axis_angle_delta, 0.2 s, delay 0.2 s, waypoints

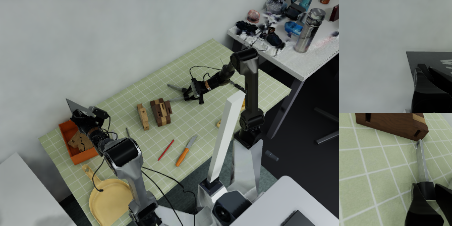R 365 -247 24, 50 57 -65, 87 -37 34, 28. L 470 283 215, 99 -2 -12, -11 -52 -85, 14. Camera -321 443 1147, 47 -39 -79, -64 -77 0

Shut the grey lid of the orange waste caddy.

right position: 0.0 0.0 0.1; rotation: 0.05 0.53 -0.85 0.2; gripper: 1.6
left position: 1.5 6.5 -5.0; rotation: -0.97 0.24 0.04 30.2; gripper: 1.0
